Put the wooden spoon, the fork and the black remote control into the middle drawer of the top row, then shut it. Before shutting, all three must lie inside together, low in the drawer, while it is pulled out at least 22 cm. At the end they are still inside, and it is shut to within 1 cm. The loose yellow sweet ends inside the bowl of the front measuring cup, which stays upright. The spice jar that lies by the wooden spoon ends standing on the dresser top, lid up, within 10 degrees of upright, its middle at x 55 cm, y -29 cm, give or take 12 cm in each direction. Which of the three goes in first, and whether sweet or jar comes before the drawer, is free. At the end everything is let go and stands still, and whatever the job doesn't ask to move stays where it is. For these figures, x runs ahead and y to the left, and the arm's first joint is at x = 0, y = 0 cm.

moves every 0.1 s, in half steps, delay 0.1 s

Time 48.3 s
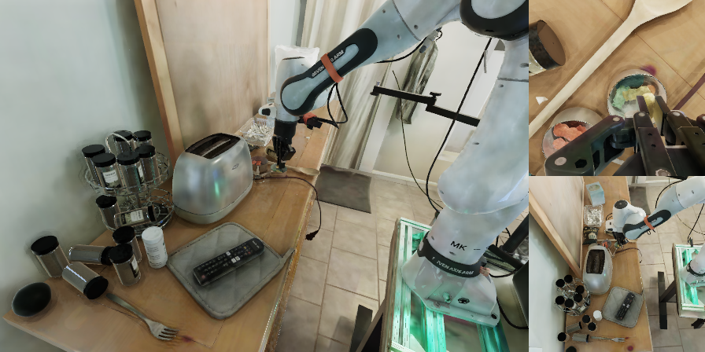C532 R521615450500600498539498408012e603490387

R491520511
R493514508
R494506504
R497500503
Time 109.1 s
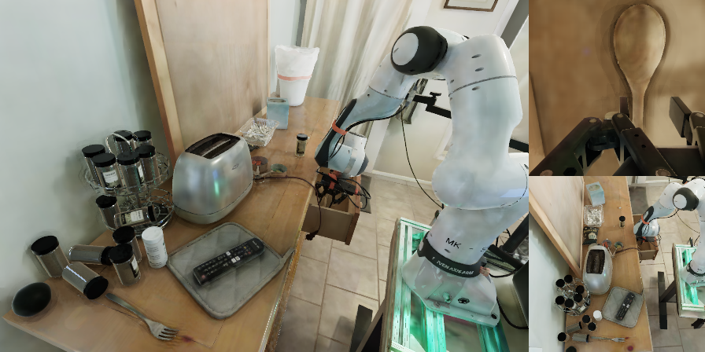C532 R577676474482598498408484535044e606514424

R547368476499496487500
R544362470499496480500
R543362468501496477500
R552350472500494472500
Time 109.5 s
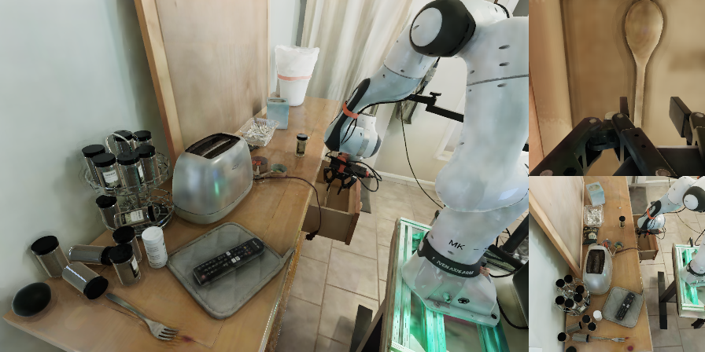C532 R584654475490599500405490531044e607499407

R547336476500490478500
R537326478502488486500
R522322477501482492500
R511322474502480494500
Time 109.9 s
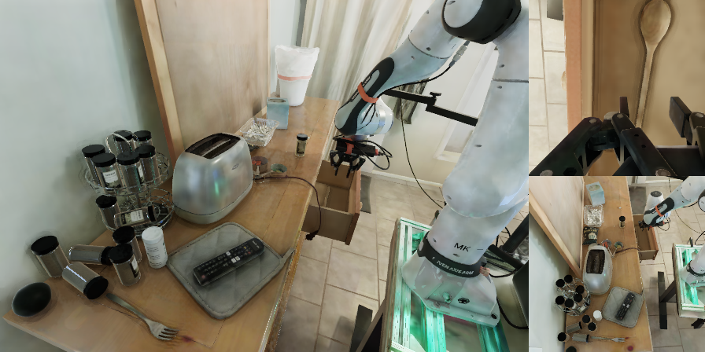C532 R588635476497600501403497524044e611490392

R485334462502474496500
R464344451503470497500
R447376444503470497500
R440404441504472495500
